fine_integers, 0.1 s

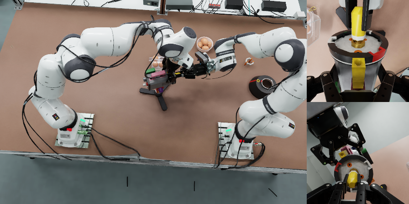R 293 -113 214, -34 94 3, 80 30 -52, 22. L 265 -37 234, -12 24 -96, -93 -37 2, 75. Camera -302 10 1276, 36 1 -93, 6 -100 1
29298,-11286,21400,-12101,-9903,-5404,2245,26545,-3712,23407,-24707,16822,3567,7524

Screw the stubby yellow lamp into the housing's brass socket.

29749,-10384,22049,-12043,-9848,-5547,5,27249,-4218,21304,-24731,16548,3513,3447
